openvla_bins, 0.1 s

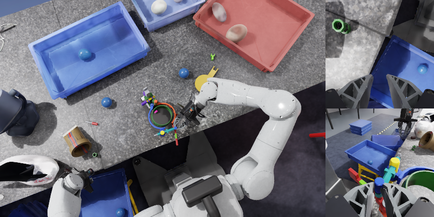R 73 90 1073, -60 72 36, -73 -67 13, 13. L -396 367 1132, 2 14 99, 68 73 -11, 20. Camera 1257, 0 -24 -97

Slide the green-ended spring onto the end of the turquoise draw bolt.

128 128 128 128 128 128 0 120 120 123 117 114 146 67
